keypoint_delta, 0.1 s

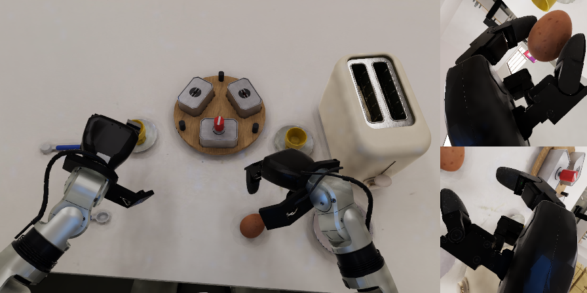R 86 623 201, -20 94 -27, -67 7 74, 54, tips 2 52 133, 0 115 129, -40 44 61. L -199 591 297, -26 89 37, -55 18 -82, 38, tips -4 -63 132, -5 -108 134, -41 -42 56. Camera 677, 0 89 45, 100 0 0

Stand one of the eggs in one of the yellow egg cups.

R500514488477478464468485479t500500500i500500500 L522510519485471547446487484i500500500
